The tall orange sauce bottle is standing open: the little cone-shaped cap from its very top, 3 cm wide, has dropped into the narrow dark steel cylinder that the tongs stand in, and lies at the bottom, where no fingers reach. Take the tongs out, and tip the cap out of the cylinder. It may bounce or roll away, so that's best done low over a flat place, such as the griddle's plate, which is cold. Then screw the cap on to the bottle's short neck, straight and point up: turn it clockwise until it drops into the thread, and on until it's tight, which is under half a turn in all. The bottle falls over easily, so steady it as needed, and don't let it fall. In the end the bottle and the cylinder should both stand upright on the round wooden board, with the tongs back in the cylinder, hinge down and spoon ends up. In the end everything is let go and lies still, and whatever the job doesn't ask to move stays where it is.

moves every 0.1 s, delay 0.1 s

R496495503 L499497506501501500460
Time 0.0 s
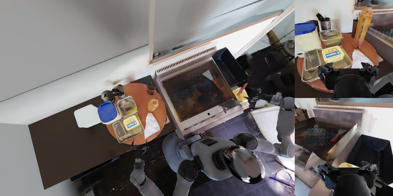C576 R718820341436559549562502579102e747788219 L481816241500558581600498502102e538784112

R491490505500499500500 L498494511501502500460
R479476512502497500500 L495487524503505500460e472481506
R471466517502496501500e508478516 L493482534505506500473e461475510
R460460520503495501500e509474522 L490480540505507501485
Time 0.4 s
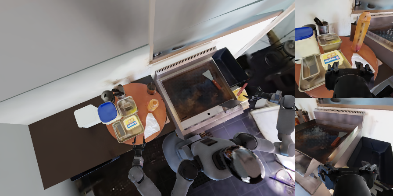C576 R713813344434558548560502580102e748786222 L480812249504555583600498496057e530781114

R456463519502495500500 L490478543505508501493
R445470516502494501500 L489475545506508500500e452485528
R439478513502494501500 L489476544506508499500e455482529
R431489507501494501500e503486523 L487478543505508500500
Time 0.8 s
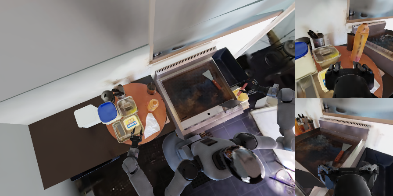C576 R694799352430555546555501583102e750780232 L478802268515548587599499483046e511775124

R426496503501494501500e503484523 L489477544505508500500
R424503500500493500500 L492478546503506500500
R423503500500493500500 L494482546501505500500
R423502500501493500500 L499484547498504501500
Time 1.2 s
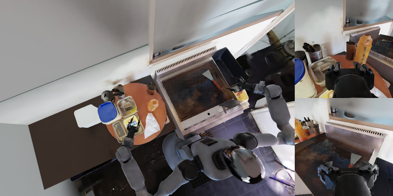C576 R665797356426553542549500587102e751775242 L476793286525543587596500472046e495771140

R424501500501493501500 L501485547496503501500
R424501500500494501500 L506485548495502502500
R425502500500494501500 L507488548493501503500
R424501500501493501500 L511490549492501503500
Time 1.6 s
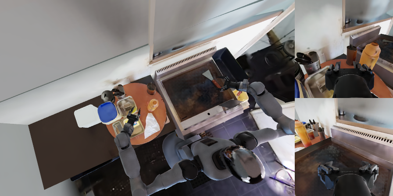C576 R634796358422551537543500590102e748768260 L478788306528550582595500468046e483765159

R425503501500494501500 L512490550491500504500
R426503501500494500500 L513492548490499504500
R427504502500494500500 L512494546490499504500
R426503503501494501500 L510500540491498504500
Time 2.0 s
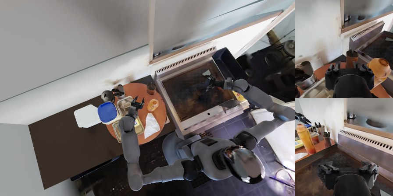C576 R604796359419549531536500593102e738759283 L486785327526562574594500467046e478751181

R427503503501495501500 L512504536492498504500
R426502503500495501500 L516512529493497503500e512464537
R426501503500494501500 L520514526495497502500
R430505502500495501500 L523517521496498502500
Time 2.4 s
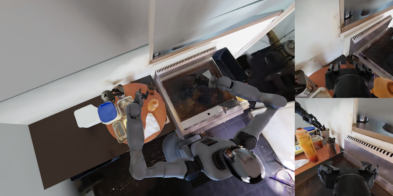C576 R573796360416547525528500596102e719753303 L493787341521570568595500470046e482733199

R434508500501496502500 L526519519496498501500
R439516495500497501500 L522514514497499501500e511481521
R443521491500498501500 L515511509e512480515
R447525486 L503505503
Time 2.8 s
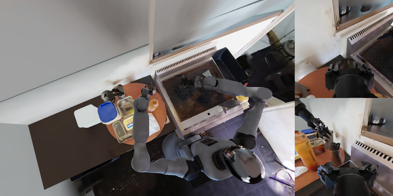C576 R547800359413545521523500597102e698754316 L503793348519573566596500472046e485728208

R450529482500498500500 L499502500
R454529482
R458527484500498501500 Le511482503
R470520489 Le514477504
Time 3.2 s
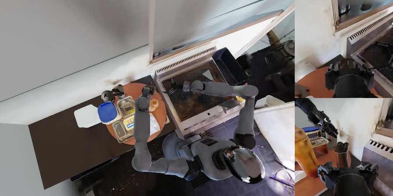C576 R527811353413545519521500598102e681758322 L503794349519573565596500472046e487725210

R481514494e479498502 L498500499
R492505499e489493501 L498501499
R498502500 Le503495501
Le503495501
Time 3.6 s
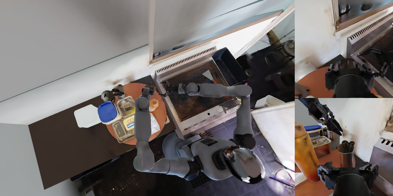C576 R520815350412544518520500598102e673759323 L503794349518573565596501472046e490719211

hold
hold
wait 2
R494503501 L502506502
R488507502 L503513505
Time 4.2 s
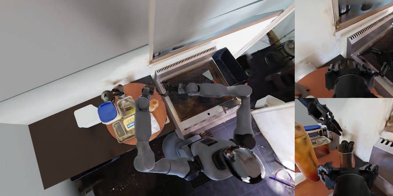C576 R520815350412544518520500598102e672759323 L503794349518573566596501472046e491718211

R478512503 L505523506e507495514
R472516504 L506526507e508494517
R470517504e465503499 L504526507
R470518504e464503498 L503523509
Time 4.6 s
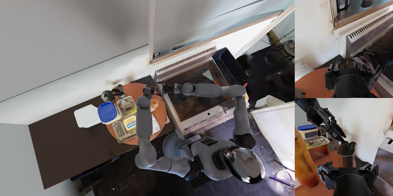C576 R511820352412544518520500598102e663762324 L505802352519573566596501472046e493717216

R476514504 L502518509
R482510503 L502513509
R492506502 L501506506e506497510
R498503500 L500502503e505495506
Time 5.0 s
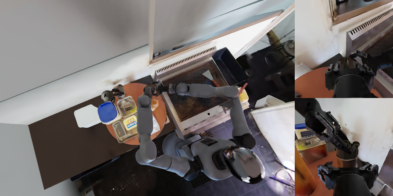C576 R502824353412544518520500598102e653763323 L507809355519573565596500472046e494719221

L498500500
hold
hold
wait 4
R500501500500500500460 L499500500500499500460
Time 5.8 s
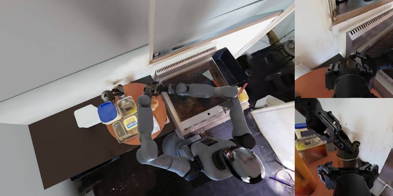C576 R502824353412544518520500598102e652763323 L507809356519573565596501472046e495718222

R500500500500500500460 L499500500500499500460
R500500500500500500460 L500500500500500500465
R500500500500500500460 L500500500500500500485
R500500500500500500460
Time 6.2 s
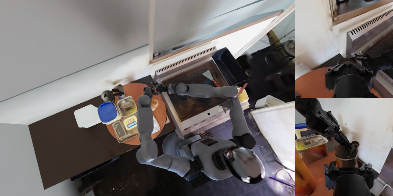C576 R502825353412544518520500598076e652763323 L506809356518573566596501473004e495718222

R500500500500500500460
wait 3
L501495500
L501489500
L501475501
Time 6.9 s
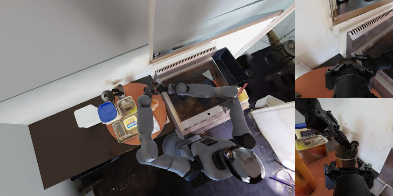C576 R502825353412544518520500598076e652763323 L506808355518574565596501473004e495717221

L501465501
L500448503e516476495
Re497492499 L501438503e520472495
Re497491499 L497433503
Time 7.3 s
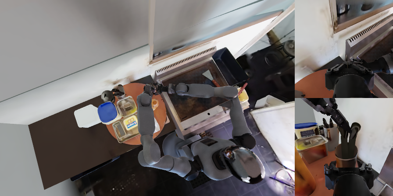C576 R502825353412544518520500598076e652763323 L507793355519574565596500473004e499711219

L496435502
L494438501
L494439500e524478500
L477459489501502500496e516484496
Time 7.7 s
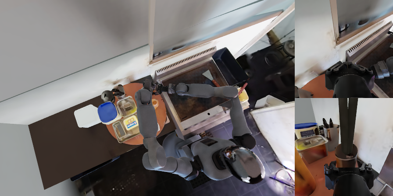C576 R502825353412544518520500598076e652761323 L506768355519574565596500472004e505703216

L458478478500503501496
L449493474500502500496
L460492478501503500496
L474493485e503497498
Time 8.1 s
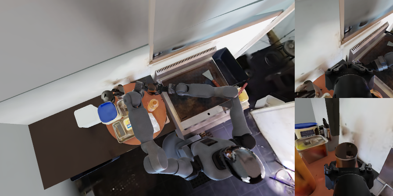C576 R502825353412544518520500598076e652761323 L492760346522574564595500467004e506701214

L482495491e508493503
Re498495499 L492497496
Re498495499 L497498499
L500498501
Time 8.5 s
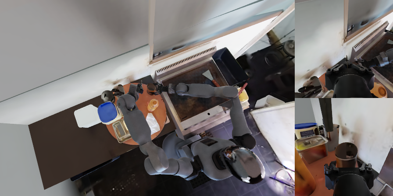C576 R502825353412544518520500598076e651760323 L486759343522574564594500467004e507700213

L501498501
hold
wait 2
R500493499
R501486499
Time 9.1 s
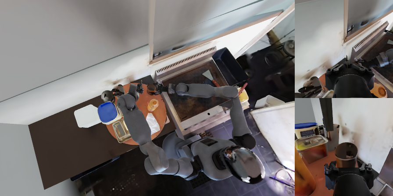C576 R502825353412544518520500598076e651759323 L486758343522574564594500467004e507700213

R501468498
R501452499
R501440499
R503439498
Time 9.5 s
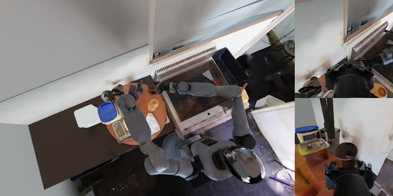C576 R503813352413546518520500598076e654753322 L486758343522574564594500467004e507700213

R518445499503498501490
R531451500505496501490e539481498
R548462502507495501490e553486497
R556466500509494501490
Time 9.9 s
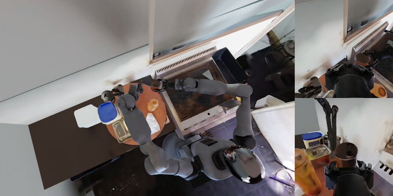C576 R513795352412545517516495599076e666744321 L486758343522574564594500467004e507700213

R562477497514492500490
R563486494519490500490
R564501490525489499490
R564508488529488498490
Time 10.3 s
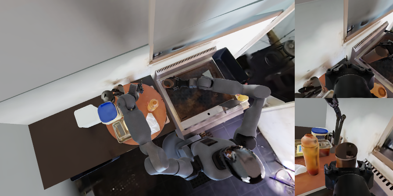C576 R538788352411542516504471596076e690740316 L486758343522574564594500467004e507700213

R559515486531488498490
R552517490532489498490
R540525494532491498490
R530528498534492499490e526518488
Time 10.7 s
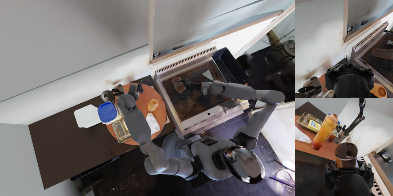C576 R561795349409537520487430570076e711742307 L486758343522574564594500467004e507700213

R524532499534492498490e518519492
R522533500533493497490
R515528500529494496490
R509524499526494495490
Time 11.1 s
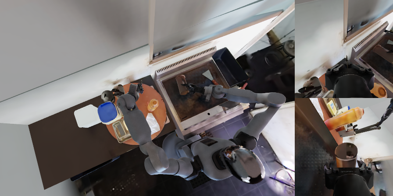C576 R571807350408530527477406525076e718747304 L486758343522574564594500467004e507700213

R503519499525493494490
R500517499523493494490
R498513500520494495490
R499510501518495495490
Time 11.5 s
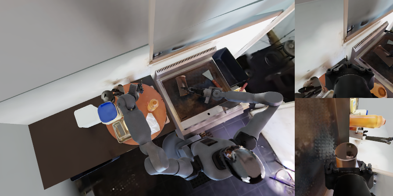C576 R573816350408528528467406488076e716748305 L486758343522574564594500467004e507700213

R499504500513496497490
R499499500509497499490
R498496501508498499490
R498496501508498499490
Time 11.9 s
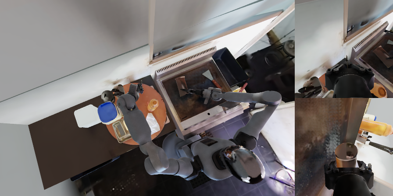C576 R573819350408528528464412470076e714747306 L486758343522574564594500467004e507700213

R498496500508497498490
R498496500508497498490
R498495501508498499490
R499496501508498499490
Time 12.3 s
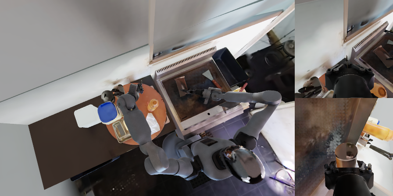C576 R573819350408528528462417460076e713746307 L486758343522574564594500467004e507700213

R499497500508498498490
R498496501508498498490
R497496499506497499490e501502500
R498496500504498500490e501503500
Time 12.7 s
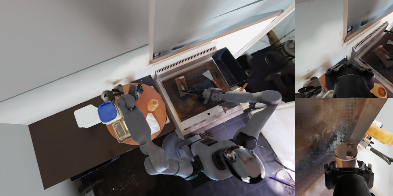C576 R573819350408529528460423450076e713745307 L486758343522574564594500467004e507700213

R499496501
R499496501
R499496501
R499496501
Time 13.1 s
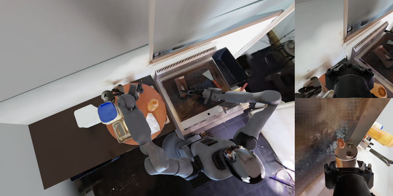C576 R573819350408528528461424448076e713746307 L486758343522574564594500467004e507700213

R499496500
R499496500
R499496501
R498496501
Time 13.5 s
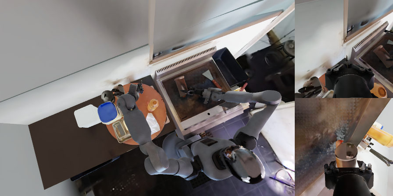C576 R573819350408528528461424448076e713746307 L486758343522574564594500467004e507700213

R498496500
R499496500
R499496500
R498496501
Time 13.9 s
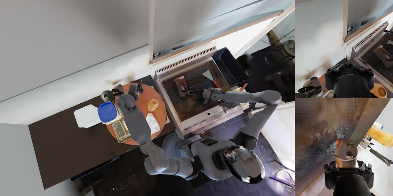C576 R573819350408528528461424448076e713746307 L486758343522574564594500467004e507700213

R498496501
R499496500
R498496500
R496491504
R495486508499500501490
R493477512492502503490
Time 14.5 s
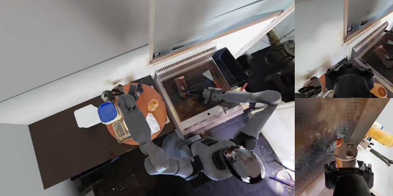C576 R572818350408529528460424449076e713745307 L486758343522574564594500467004e508700213

R491472513487504505490 Le510494506
R491467507477506507490 Le512492507
R493467500468508509490 L497501498
R492465498467508509490 L497500498
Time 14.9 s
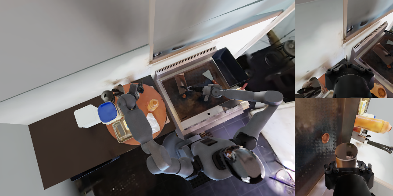C576 R570810353409531526463410478076e713744306 L487758343523574564594500466004e510698215

R491467496466508508490
R486468497466509507490 Le508495505
R482471499466509506490 Le510494507
R479473498466509506490
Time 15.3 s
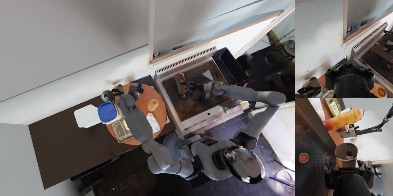C576 R567801352409535522473410533076e714743305 L487758343523573564594500466004e512697216

R479474499466510505490e488500508
R475476500467511504490
R471477500468511504490
R459481501471511503490 Le507497506
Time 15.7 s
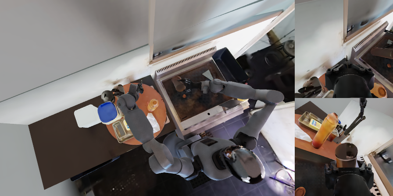C576 R558793351410539517488438578076e708742309 L486758343522574564594500467004e513696217

R448484504473511503490 Le509496507
R437486504475511503490
R434488506477512503490
R434495504480511503490
